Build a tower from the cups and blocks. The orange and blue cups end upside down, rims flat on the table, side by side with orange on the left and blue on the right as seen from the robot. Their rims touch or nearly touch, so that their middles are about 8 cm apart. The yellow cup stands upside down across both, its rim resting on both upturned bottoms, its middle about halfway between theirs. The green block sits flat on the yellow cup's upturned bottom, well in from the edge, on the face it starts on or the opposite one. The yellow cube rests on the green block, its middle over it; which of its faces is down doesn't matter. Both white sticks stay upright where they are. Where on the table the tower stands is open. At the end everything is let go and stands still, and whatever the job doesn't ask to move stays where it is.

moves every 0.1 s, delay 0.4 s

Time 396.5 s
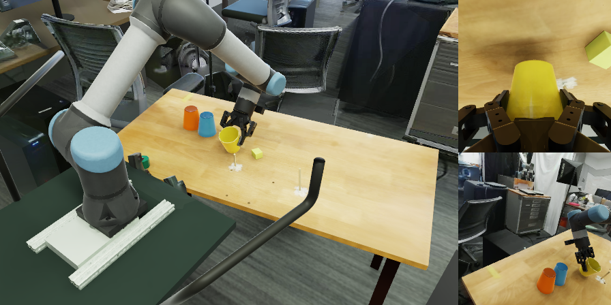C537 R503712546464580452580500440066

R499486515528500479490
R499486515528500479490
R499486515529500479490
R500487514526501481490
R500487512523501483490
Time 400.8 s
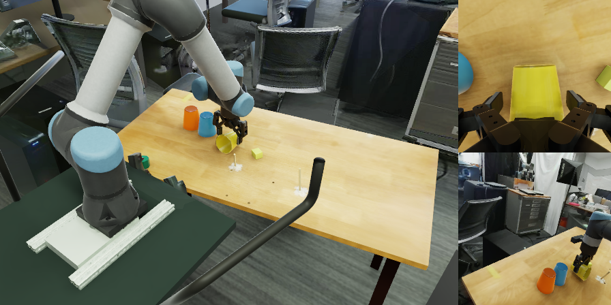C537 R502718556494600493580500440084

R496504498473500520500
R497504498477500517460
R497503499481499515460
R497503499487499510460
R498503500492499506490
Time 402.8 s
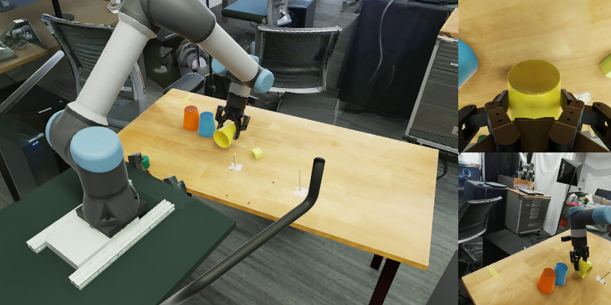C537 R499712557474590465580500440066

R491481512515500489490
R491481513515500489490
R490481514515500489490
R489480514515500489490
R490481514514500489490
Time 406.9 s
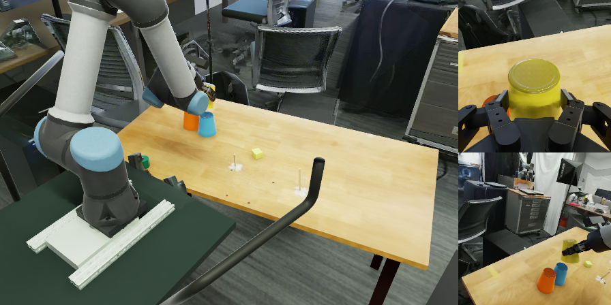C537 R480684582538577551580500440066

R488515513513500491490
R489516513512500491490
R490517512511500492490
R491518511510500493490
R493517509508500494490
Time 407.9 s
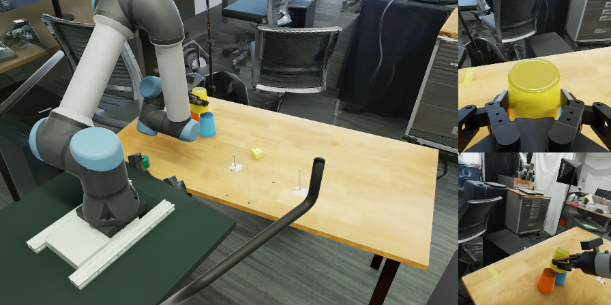C537 R473693589550555567580500440066

R501502502501500499519
R501501501500500499519
R500498500500500500519
R499494498500500500519
R497489496500500500517
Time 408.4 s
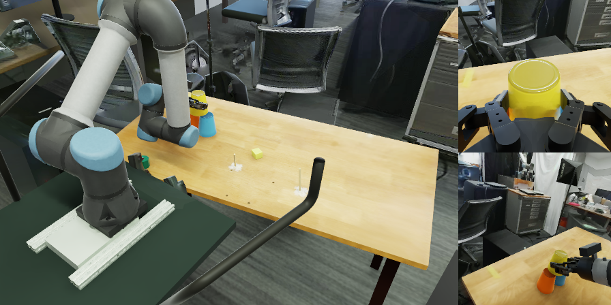C537 R472696590551552569580500440066

R495484494
R494480493
R494478492
R494476491
R495479493
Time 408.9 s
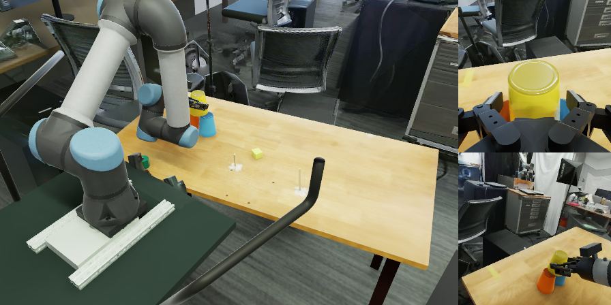C537 R472695589551551569580500440084

R495479493
R495478493
R494477493
R494476492
R494475492
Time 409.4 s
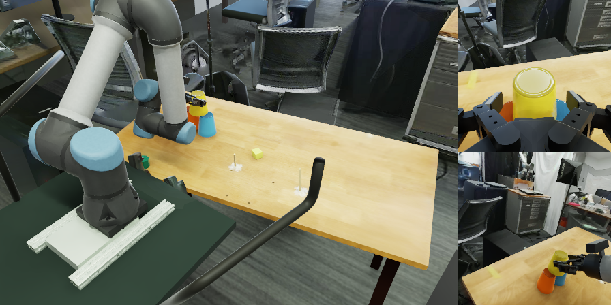C537 R470689587551551569580500440085

R495478493
R496481494
R497485496
R498489497
R499492498
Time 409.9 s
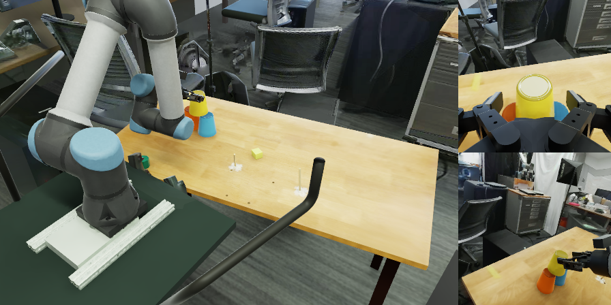C537 R468683585551551569580500440085

R499494499
R500496500
R500497500
R500497500
hold
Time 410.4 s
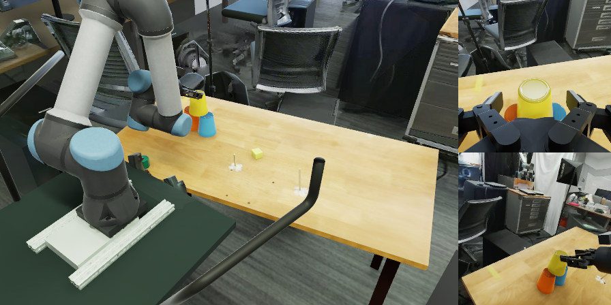C537 R468680583551551569580500440085

hold
hold
hold
hold
hold
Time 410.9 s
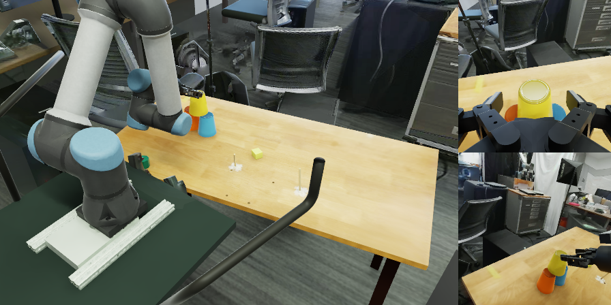C537 R467679583551551569580500440085

R499502499499500500500
R496506497496498501500
R492511494491497502500
R486517489486494503500
R480524483480492504500
R473530475475489505500
R466535467471487506500
R460538458467484508500
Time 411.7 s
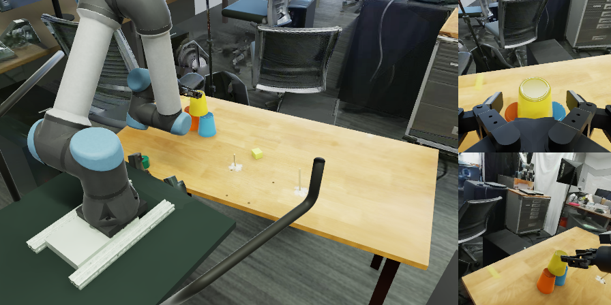C537 R467680583550554568581499441085

R453540448465482509500
R448541439463480511500
R444540431463479512500
R441537424464479513500
R440534420465479514500
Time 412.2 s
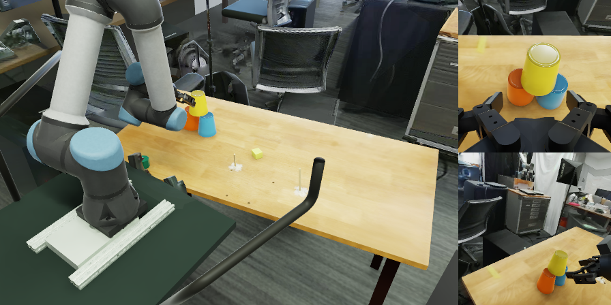C537 R459689575540573556587489452085

R440529418467480515500
R443524419470481515500
R447519424473483514500
R453514432477485513500
R462510443481488511500
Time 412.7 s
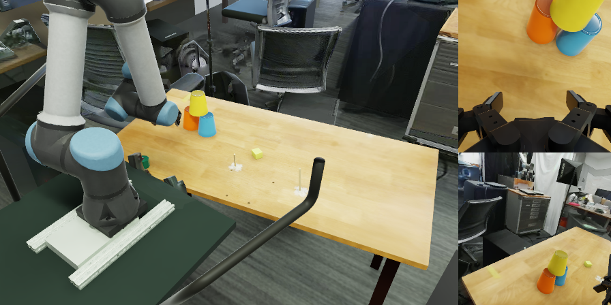C537 R442701554520593530596487477085

R472507458486491508500
R482504473491494505500
R489502484495496503500
R494501492498498502500
R497501496
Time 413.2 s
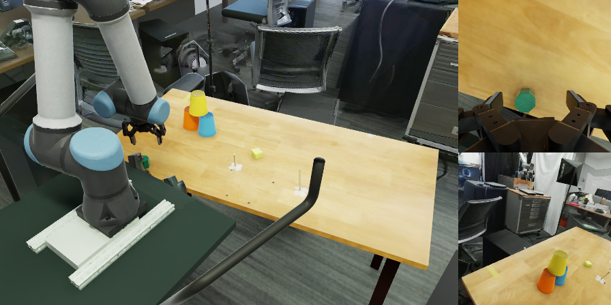C537 R427706533504600506600497496085

R498501498
hold
hold
hold
hold
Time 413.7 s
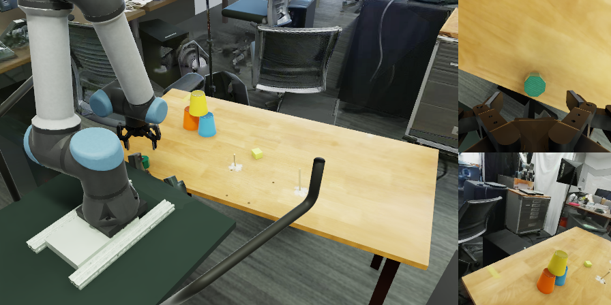C537 R424707527500600500600500500085

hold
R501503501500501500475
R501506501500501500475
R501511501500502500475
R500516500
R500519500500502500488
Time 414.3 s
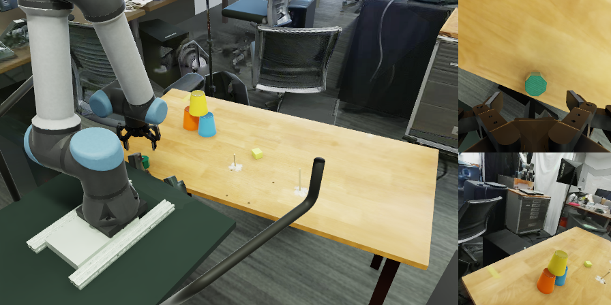C537 R424707527500600500600500500085

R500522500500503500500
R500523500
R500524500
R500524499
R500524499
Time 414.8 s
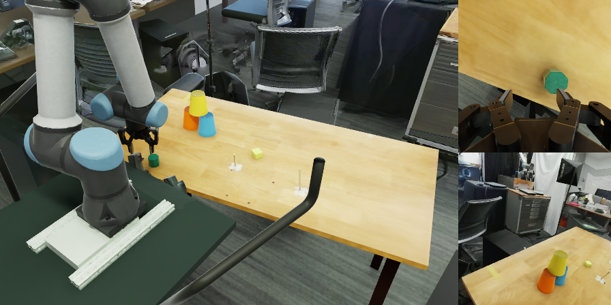C537 R424710528500600500600500499059

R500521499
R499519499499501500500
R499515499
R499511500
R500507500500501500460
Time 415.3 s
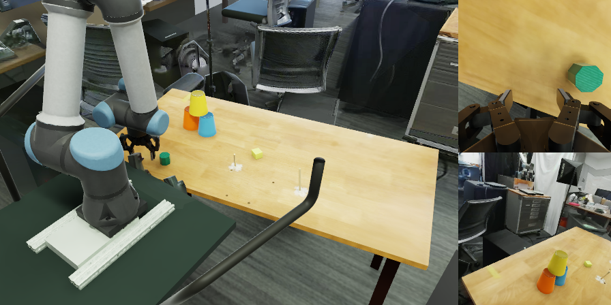C537 R424717528500600501600500497060

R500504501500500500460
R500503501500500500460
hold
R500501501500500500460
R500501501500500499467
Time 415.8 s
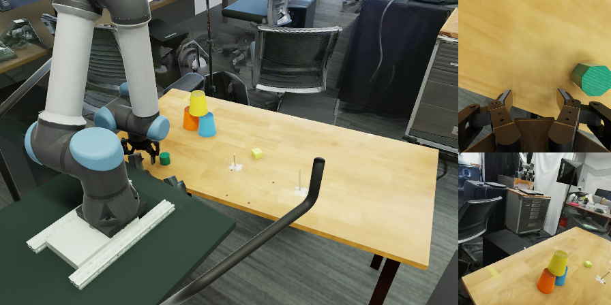C537 R424721527500600500600500496060

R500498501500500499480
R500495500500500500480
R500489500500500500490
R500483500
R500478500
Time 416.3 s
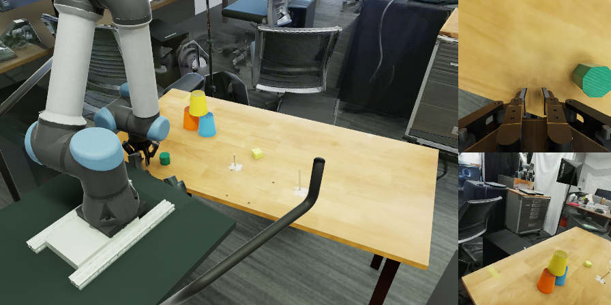C537 R424722527500600500600500496015

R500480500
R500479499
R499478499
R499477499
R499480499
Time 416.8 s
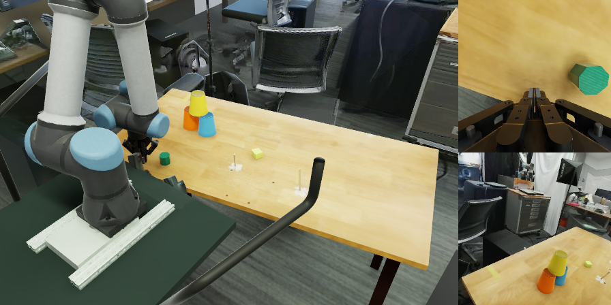C537 R424719528500600500600500496001

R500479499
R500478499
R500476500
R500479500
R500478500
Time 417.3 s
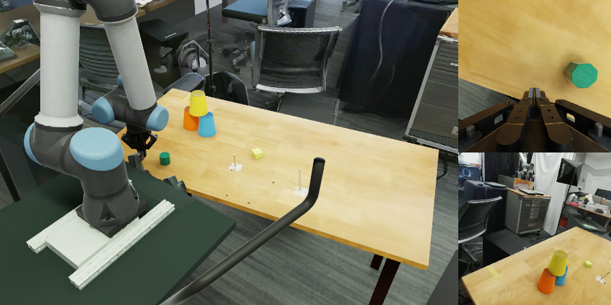C537 R424713528500600500600500496001

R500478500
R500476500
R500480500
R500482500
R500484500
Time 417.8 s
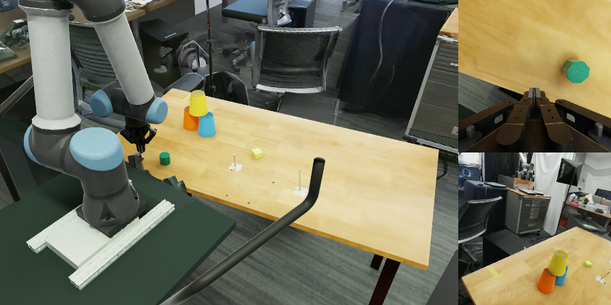C537 R424707527500600500600500496001

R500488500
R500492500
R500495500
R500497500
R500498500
